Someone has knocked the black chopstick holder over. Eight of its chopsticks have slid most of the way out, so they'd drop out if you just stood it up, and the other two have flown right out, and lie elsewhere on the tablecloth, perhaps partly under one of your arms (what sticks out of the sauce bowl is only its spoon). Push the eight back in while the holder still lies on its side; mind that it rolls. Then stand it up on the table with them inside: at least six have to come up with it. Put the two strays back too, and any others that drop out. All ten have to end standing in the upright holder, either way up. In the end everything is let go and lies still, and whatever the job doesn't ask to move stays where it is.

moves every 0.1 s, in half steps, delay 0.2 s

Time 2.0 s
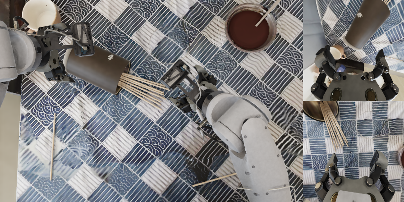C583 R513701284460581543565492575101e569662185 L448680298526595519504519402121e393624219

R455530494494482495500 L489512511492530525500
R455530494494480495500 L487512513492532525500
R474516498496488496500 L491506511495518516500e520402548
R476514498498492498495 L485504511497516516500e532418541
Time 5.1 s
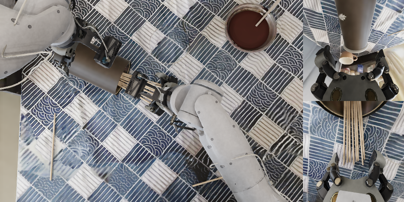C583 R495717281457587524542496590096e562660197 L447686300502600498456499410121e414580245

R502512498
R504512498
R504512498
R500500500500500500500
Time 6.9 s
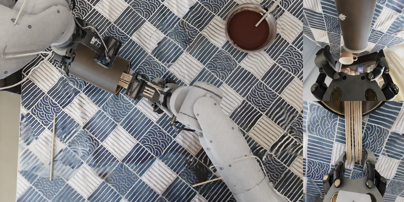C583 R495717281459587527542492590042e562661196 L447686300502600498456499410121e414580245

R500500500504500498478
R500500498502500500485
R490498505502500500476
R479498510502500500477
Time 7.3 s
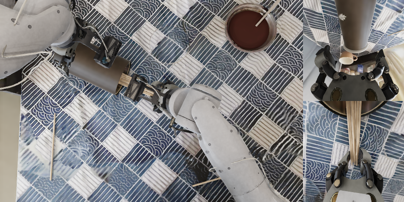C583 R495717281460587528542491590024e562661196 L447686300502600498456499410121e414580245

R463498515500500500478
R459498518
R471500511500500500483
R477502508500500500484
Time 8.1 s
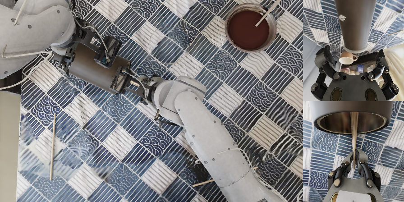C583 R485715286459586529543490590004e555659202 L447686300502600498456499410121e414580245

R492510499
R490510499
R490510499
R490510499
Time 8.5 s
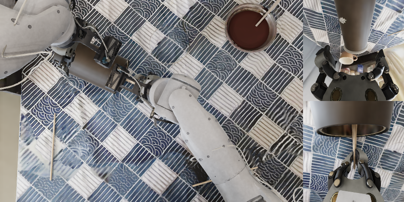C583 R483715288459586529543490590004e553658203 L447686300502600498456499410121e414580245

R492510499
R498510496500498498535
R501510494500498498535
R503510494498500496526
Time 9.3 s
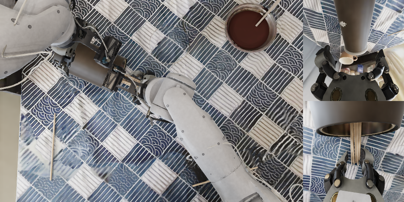C583 R481717287459587528542490590037e552658204 L447686300502600498456499410121e414580245

hold
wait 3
R527492488 L512508495
R552482475 L523514488
R558484477 L525518484
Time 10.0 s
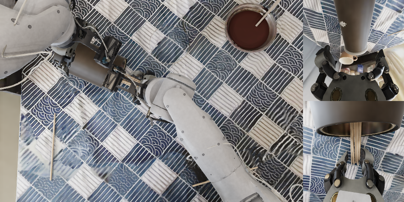C583 R482716286459587528542490590037e554658203 L448686301502600499456500410121e415580245

R554478479500510500500 L521528484500500498500e527494508
R556468479500516500500 L519536486e533496509
R548470480498514500500 L511530489
R543466484500518500500 L508540495
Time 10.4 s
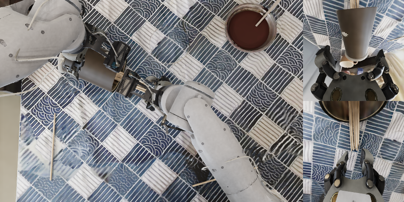C583 R495710281462587531548490587037e560661195 L454692298503600499456501410121e419582246

R537464487500522502500 L502552496
R531466487500518502500 L497554494
R517482492500510500500 L500532496e522512504
R512486495500508500495 L500524496e524506504
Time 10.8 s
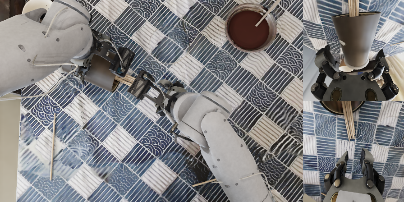C583 R502704278466587535558490581037e562662189 L455701297503600499456501410121e423585247

R516484495500510500495 L496522500
R514482497500510502500 L496524502
R512486497500510502500 L500524498
R510490497500508500500e514498499 L500520498
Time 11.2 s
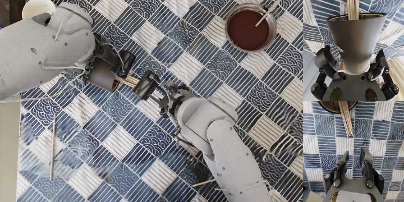C583 R504701277468587537563490577033e563663187 L454704297503600499456500410121e425587248

R508490497500506500500e516498503 L500516498
R510490499500504498500 L498516498e520504502
R508490499500504500500 L500516498e522504502
R506490499500504502500 L496512500
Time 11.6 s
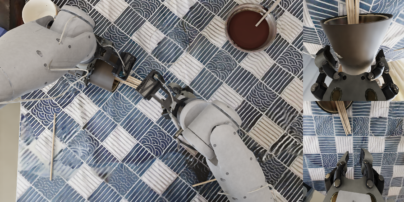C583 R506700277470587538567490574033e564663186 L455708297503600499457501410121e427590248

R506494499 L498506502500498500460
L500506498498498500460
L500504498500500500460
L500504498500500500460
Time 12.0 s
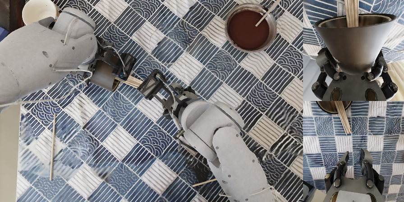C583 R506698276470587539568491573033e565663185 L454709297502600499457500410115e429590248

L500504498500500500460
L500504498
L500504498
L500504498
L500504498
L500504498
L500504498
L500504498
L500504498
R505502484500494496500 L502488496495488490490
R509502467497486492500 L505472494490476479490
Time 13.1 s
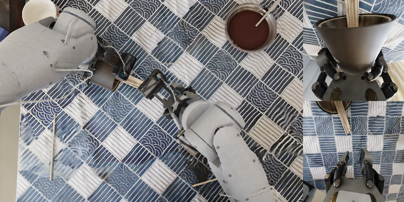C583 R507698277470587539568491573033e565663185 L454709297502600499457500410115e428590248

R510502459497482490500 L508464499490472475490
R511500461497482490500 L508462505494474474490
R509502461497482490500e538494501 L512466501496474472490
R509502461497484492500e545492504 L510470501496472472490
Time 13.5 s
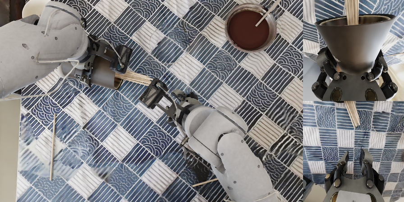C583 R509698269472590534559489580033e569662184 L457703296519598494473499404114e422588247

R515502463497482490500 L512474499496474472490
R515500465497482490500 L512478501498474472490
R511500463497482490500 L514480499500472472490
R510502459497482490500e545484512 L514482499501472470490e458492484
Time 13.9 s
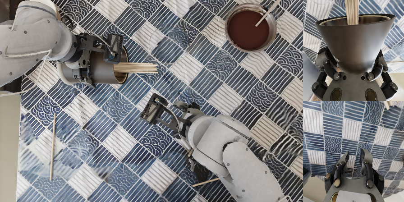C583 R512699262473592528549488587033e577660184 L460698295538592497492500400114e413586245

R510502459497482492500e554480517 L516482497501474470490e458496482
R517502466499482490500 L510484497502474474490
R513502465497482490500 L514484495504474472490
R511502461497482490500e557468537 L517488492506474471490
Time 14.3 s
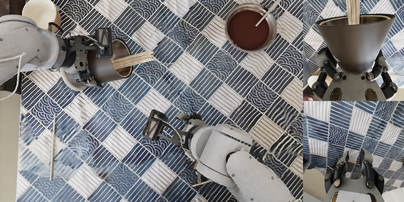C583 R514699253476594523537487592033e585657185 L463695296556583508512501401114e405586241

R517502466499482488500e557464537 L515490493506474471490
R517504466499482488500 L517488492506474471490
R515506465497482490500 L516490495508474473490
R513506463497482490500e536472525 L517492492510474473490
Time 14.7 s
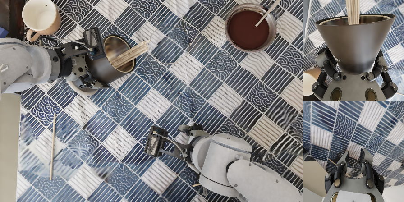C583 R517700245480596518525488596033e594652190 L466693295568570524531502405114e396589236

R515506465497482490500e534470527 L515494493512474473490e465536469
R515506465497482490500 L515494491512474473490e469540471
R513510465497482490500 L515496493512474473490
R513512463497482490500 L515496493512474475490
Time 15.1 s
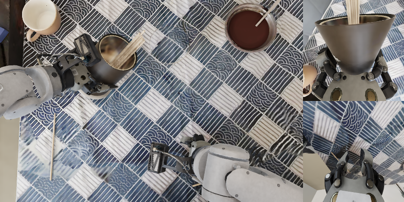C583 R519701237484598512512489599033e599648194 L469691295573553543550503413114e391595231

R513512463497482492500 L513500493514474477490
R513514463497482492500 L513500491516476477490
R513516463497482490500e516478521 L513504491518476478490
R515518463497482490500e514478525 L515504493518474478490
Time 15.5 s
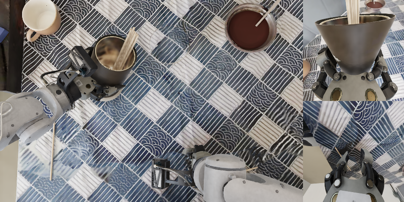C583 R522704229489599508499492600033e603644196 L471691295570535562566502425114e389604228

R515518465497482490500 L517506492518476480490
R513520463497482490500 L513508493518476480490
R506512477498490496500 L510506495511486487490e511548483
R506512481498490496500e506484524 L508506495511488491490e512544481
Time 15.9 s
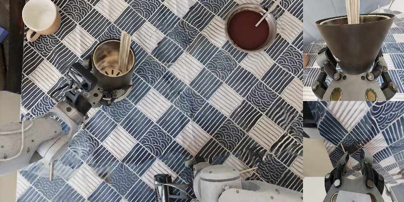C583 R524708222495600505487494599033e605642199 L473691294560516578579502439114e392615225

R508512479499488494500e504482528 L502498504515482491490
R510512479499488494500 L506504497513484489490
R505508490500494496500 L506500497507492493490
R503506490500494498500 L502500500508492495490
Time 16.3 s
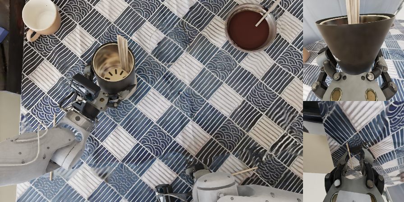C583 R526710217498600503480496598033e605640201 L475692293553505585585502447114e395624222

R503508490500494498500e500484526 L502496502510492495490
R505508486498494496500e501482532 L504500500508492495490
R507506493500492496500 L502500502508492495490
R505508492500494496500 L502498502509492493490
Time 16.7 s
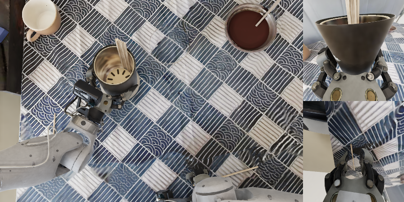C583 R527711214499600502476498597033e605639203 L475693293548500588588502452114e398629221

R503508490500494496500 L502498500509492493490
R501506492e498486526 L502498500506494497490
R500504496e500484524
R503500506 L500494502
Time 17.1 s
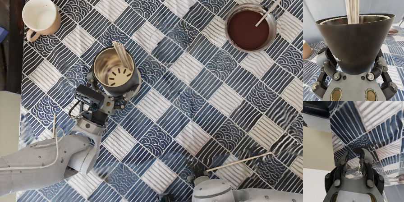C583 R527712212501600501474499596033e605637205 L475694293544495590590502457114e401633219

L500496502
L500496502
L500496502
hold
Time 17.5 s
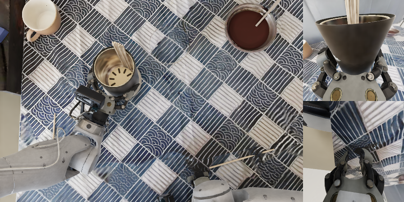C583 R528712213502600502473499596033e605636208 L475693293543494590590502457114e401633219

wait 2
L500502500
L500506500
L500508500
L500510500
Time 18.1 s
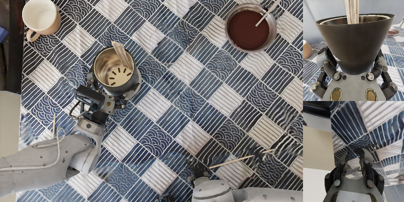C583 R528712213502600502473499596033e605636208 L475694293543494590590502457114e402634219

L500508500
L500508498
L500508498
L500512500
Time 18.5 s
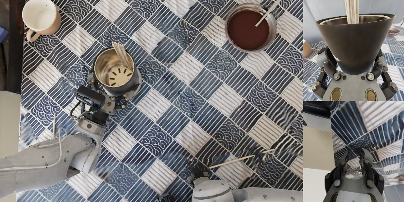C583 R528712213502600502473499596033e605636208 L475695293543493590590502457114e403635219

L500514500
L500500500500500500490
L500500500
hold
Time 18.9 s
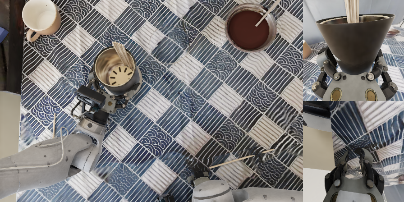C583 R528712213502600502473499596033e605636208 L476695294543492590590502457114e404635219

hold
L498502502500500500514
L498502502500500500508
L486500473500500502506
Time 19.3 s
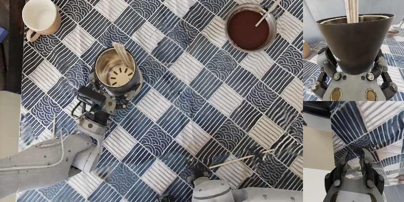C583 R528712213502600502473499596033e605636208 L476695294543492590590502457114e403635218

L473498446
L473506446
L475500444
L473488438
